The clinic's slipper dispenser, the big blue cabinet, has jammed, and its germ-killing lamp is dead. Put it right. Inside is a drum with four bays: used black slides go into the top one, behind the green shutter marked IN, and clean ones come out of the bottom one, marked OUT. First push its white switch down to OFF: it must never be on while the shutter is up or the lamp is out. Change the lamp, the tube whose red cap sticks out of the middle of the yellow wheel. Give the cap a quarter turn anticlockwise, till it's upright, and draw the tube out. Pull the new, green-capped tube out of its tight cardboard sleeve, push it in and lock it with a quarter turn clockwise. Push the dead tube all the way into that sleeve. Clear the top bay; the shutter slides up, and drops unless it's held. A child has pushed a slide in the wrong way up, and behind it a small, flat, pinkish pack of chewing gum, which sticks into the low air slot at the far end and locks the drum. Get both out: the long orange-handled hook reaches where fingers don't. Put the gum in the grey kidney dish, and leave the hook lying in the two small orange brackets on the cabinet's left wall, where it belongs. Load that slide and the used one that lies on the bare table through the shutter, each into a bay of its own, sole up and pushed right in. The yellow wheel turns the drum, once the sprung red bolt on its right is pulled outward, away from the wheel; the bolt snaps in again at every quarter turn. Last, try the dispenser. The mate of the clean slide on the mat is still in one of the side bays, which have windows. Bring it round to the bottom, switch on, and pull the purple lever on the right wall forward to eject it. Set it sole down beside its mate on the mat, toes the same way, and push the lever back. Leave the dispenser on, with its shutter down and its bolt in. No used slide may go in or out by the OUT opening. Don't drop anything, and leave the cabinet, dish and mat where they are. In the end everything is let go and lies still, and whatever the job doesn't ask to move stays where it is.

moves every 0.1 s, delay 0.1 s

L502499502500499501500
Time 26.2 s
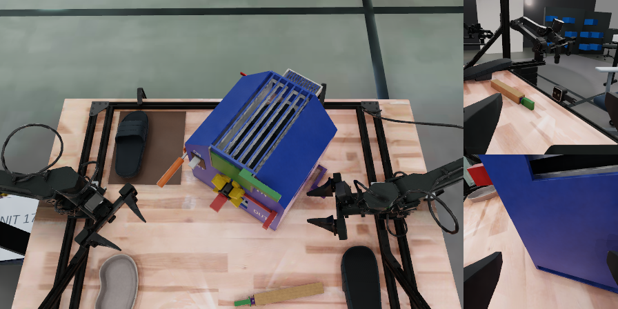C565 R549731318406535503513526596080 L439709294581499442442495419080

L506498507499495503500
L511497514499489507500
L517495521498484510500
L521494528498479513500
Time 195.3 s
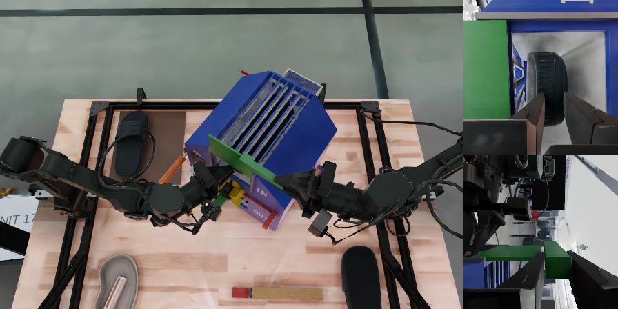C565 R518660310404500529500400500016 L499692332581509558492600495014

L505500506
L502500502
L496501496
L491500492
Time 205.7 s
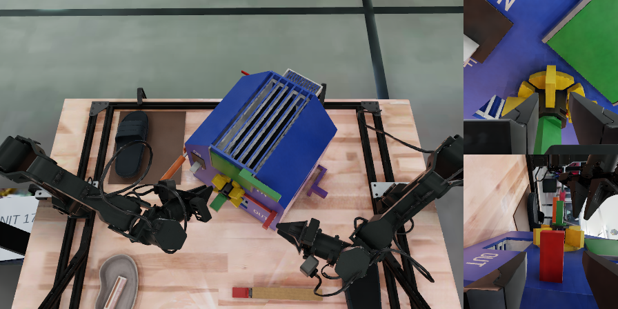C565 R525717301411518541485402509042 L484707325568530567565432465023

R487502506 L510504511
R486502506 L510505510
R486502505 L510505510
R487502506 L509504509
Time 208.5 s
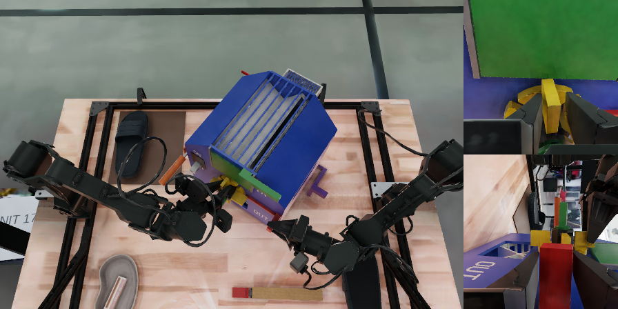C565 R521718303411518541484402509024 L495706326568530567571492431017

R497500501 L506502496512505513500
R498500501500500500519 L506502496513505512500
R499500500500500500519 L506502497513505512500
R500500500500500500515 L505502496513505513500
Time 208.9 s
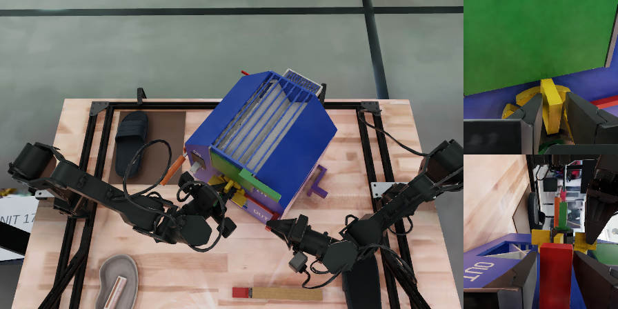C565 R520718303411518541484402508040 L497707325568530567565516426017

L505503496512505513500
L506503496513505513500
L505504497513505513500
R504499499 L505504497513506513500
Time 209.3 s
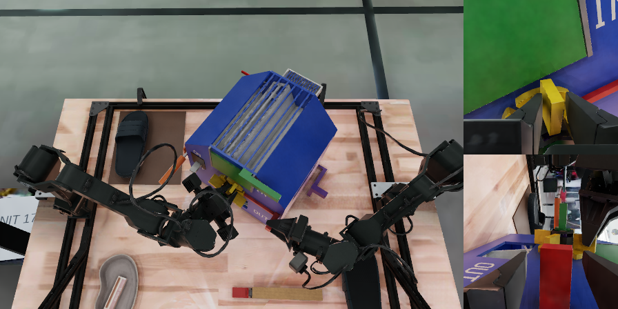C565 R520718303411518541484402508042 L499708323568530567555540427017

R509499497 L505505497513506513500
R511498494 L505505497513505514500
R511498495 L505505497513505514500
R509498496 L505507497514506514500
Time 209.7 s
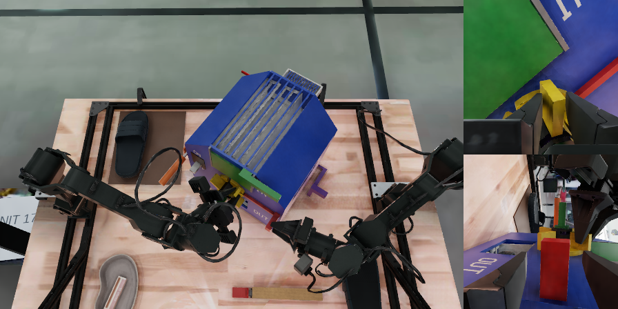C565 R524717301411518541484402508042 L501709322567531567540561432017

R508499497 L504506497514506513500
R507499497 L502504497508504508500
R507499497 L501502499502501503500
R507499497 L501502499
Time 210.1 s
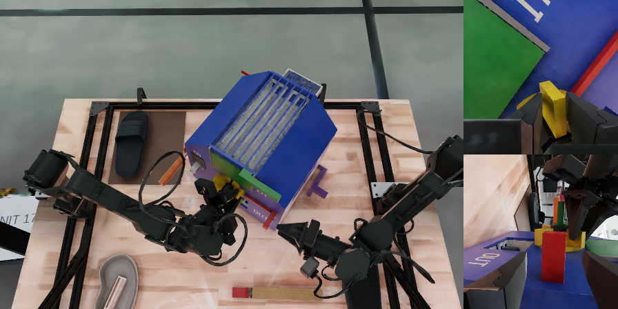C565 R527717300411518541484402508042 L502710322567530568529573439017

R507499497 L500502499
R506499498 L496500496499500499507
R504499499 L492498492497500498507
R503499499 L490497490497499497500
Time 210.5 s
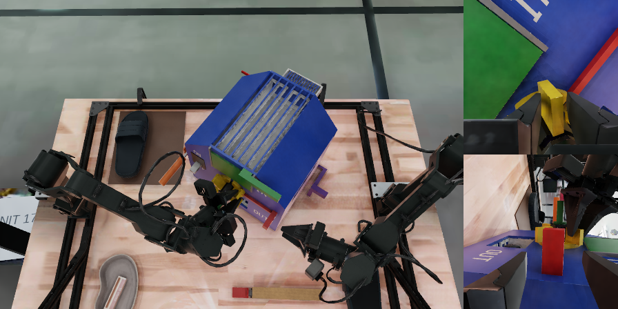C565 R529716299411518541484402508042 L501710320568531566529572437023

R503499499 L489495491497498497500
R502499499 L492497494498498498500
R504487499500500500538 L486485487499500499521
R505475498499500500538 L479474480500500500521
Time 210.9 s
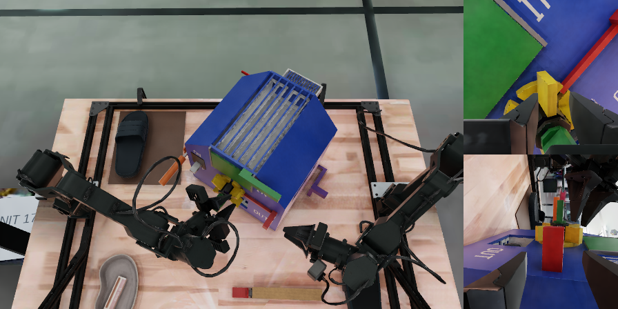C565 R530715298411518541484402508054 L497707316568531567533569435031

R505468497499500501525 L474467475500500500513
R506469498500500500506 L474468476
R503480499 L485481486
R501494500 L495494496
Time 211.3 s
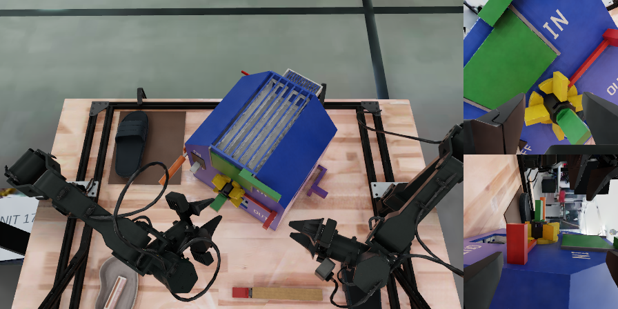C565 R532704297411518541484402508079 L487695307568531567533568435043

hold
hold
hold
hold
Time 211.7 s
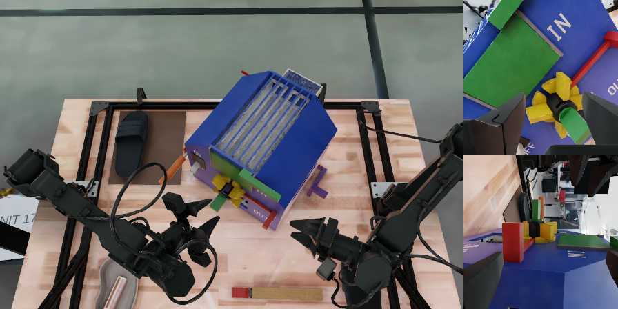C565 R532704297411518541484402508079 L488695308568530567533569435043

R499501499
R498503495499497498500
R497506489497494496500
R497509484496491494500
R497513478494488493500
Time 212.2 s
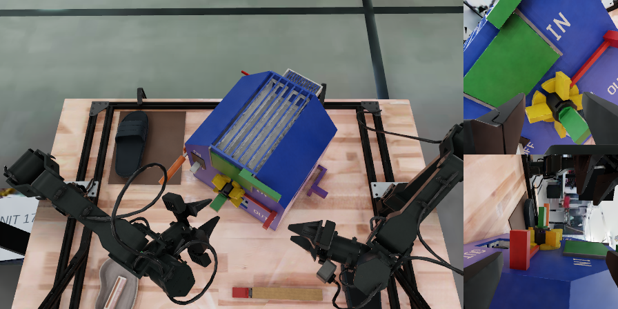C565 R531706294409524534479403510079 L488695307568530567533569435043

R498516473493486491500
R500519469492485488500
R504522467491484485500
R509524464490483483500
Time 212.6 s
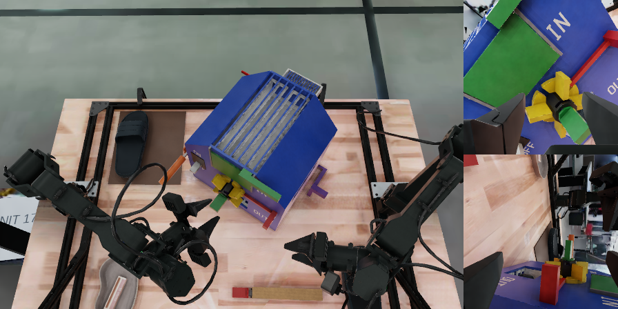C565 R532714282410541512460409514079 L488695307568530567533569435043

R515525463489483481500
R520525464488484479500
R526525465488485476500
R531522467488486475500
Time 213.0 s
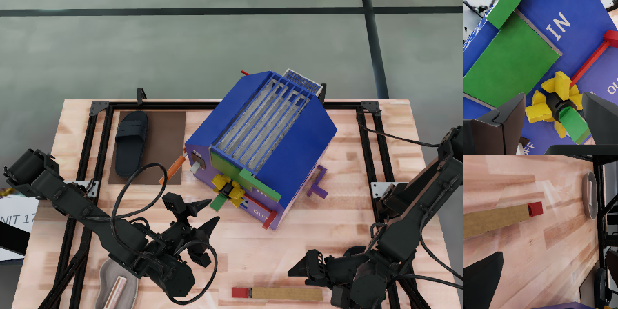C565 R539724268426565485433428516079 L488695307568530567533569435043

R535520469489487474500
R539517472489488474500
R542513475490489473500
R543509478491491473500
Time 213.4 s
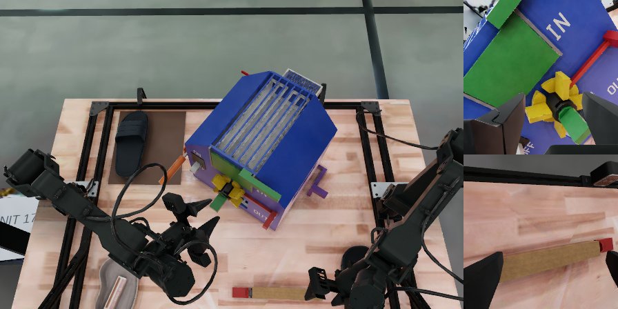C565 R555732257458583464409459512079 L488695307568530567533569435043

R542504482492493473500
R541500485492494475500
R538498488494495477500
R534496490495495479500
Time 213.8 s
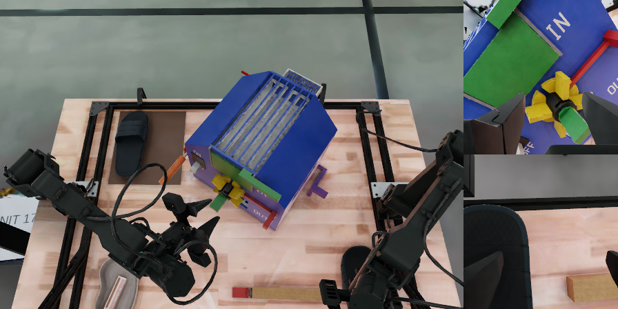C565 R571732251492588452400494507079 L488695307568530567533569435043

R529494493496496482500
R523494495497498485500
R516495496498499489500
R509496497499499494500
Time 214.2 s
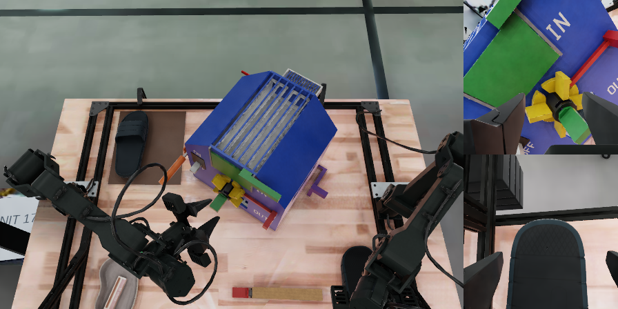C565 R580730248512585449401516503079 L488695307568530567533569435043

R504498499
hold
hold
hold
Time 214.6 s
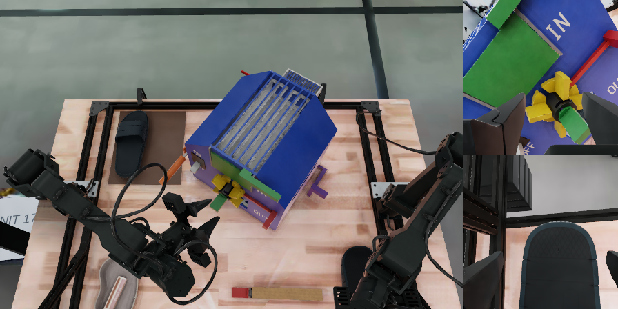C565 R581730248514585449402518503079 L488695307568530567533569435043

hold
R499505497
R498511495499501500500
R499511495
R499510495499502501500
R498512494
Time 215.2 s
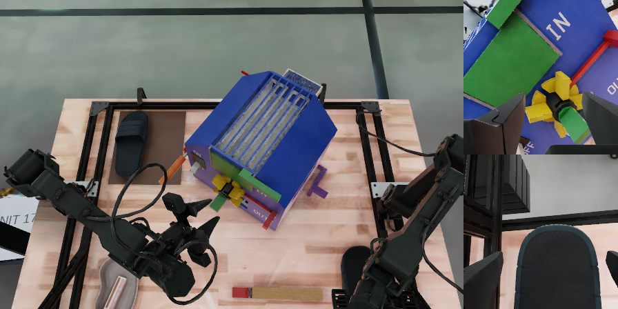C565 R581734246513584447402517503079 L488695307568530567533569435043

R498511495
R500511497
R501513498500501500500
R500511499
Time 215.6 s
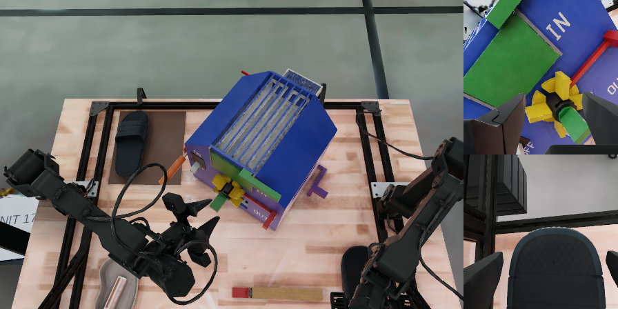C565 R581739245512584447402517504079 L488695307568530567533569435043

R500510499
R501513500
R502512500
R501506501
